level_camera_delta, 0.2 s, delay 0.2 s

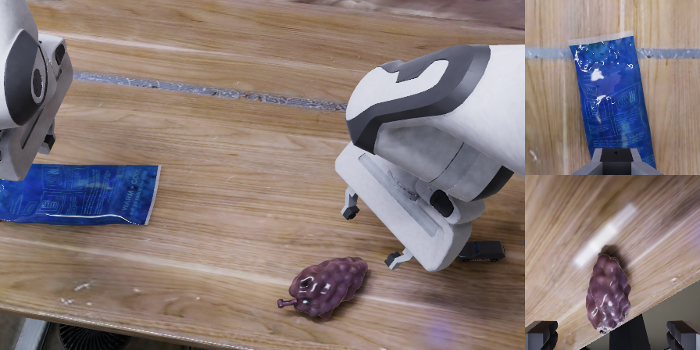R 148 760 436, -41 87 -27, 57 1 -82, 78. L -316 742 581, 0 100 -1, 18 1 98, 0. Camera 884, 0 82 58, 100 0 0

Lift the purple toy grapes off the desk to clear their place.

R495504502499502500500 L499504503500498500500
